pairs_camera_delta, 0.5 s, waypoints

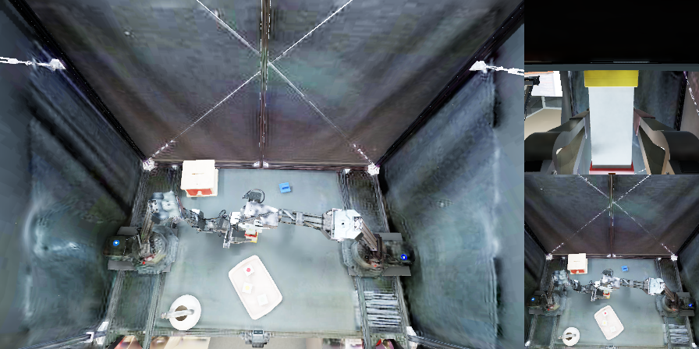R -44 221 991, -1 47 88, -99 -14 7, 36. L -53 263 1079, 98 19 4, 15 -89 44, 43. Camera 1144, 2 -44 -90

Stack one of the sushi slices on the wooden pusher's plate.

R: position x=+1 y=+5 z=+12 rotation rx=+0.3 ry=+0.2 rz=+0.1 grip=-36 | L: rotation rx=+0.0 ry=+0.0 rz=+0.3 grip=-43
